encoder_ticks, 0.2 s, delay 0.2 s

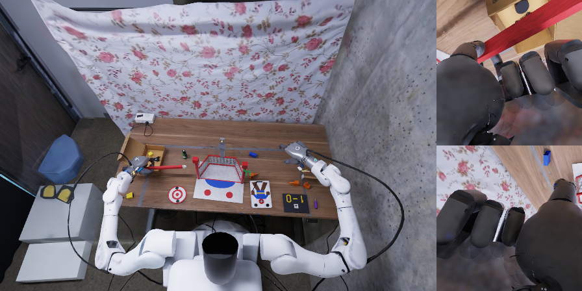R joints -83 -70 37 -107 -24 34 20, 519 -346 322, 40 13 -91, -86 -28 -42, 64, tips -47 -125 238, -48 -203 238, -13 -139 139, 5 -144 129, 24 -149 124. L joints 76 50 -24 -101 30 -19 -28, 506 412 162, 15 -26 -96, 97 24 9, 9, tips -50 158 220, -51 176 222, -25 148 130, -6 152 122, 13 163 111. Camera -184 -19 1426, 56 3 -82, 3 -100 -1
1101,1253,2468,835,1778,2433,2273,64,-47,-125,238,-48,-203,238,-13,-139,139,5,-144,129,24,-149,124,2909,2615,1776,898,2385,1836,1728,9,-50,158,220,-51,176,222,-25,148,130,-6,152,122,13,163,111

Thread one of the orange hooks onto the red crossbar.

1101,1253,2468,835,1778,2433,2273,64,-47,-125,238,-48,-203,238,-13,-139,139,5,-144,129,24,-149,124,2801,2715,1803,912,2282,1820,1666,0,-50,158,220,-51,176,222,-25,148,130,-6,152,122,13,163,111
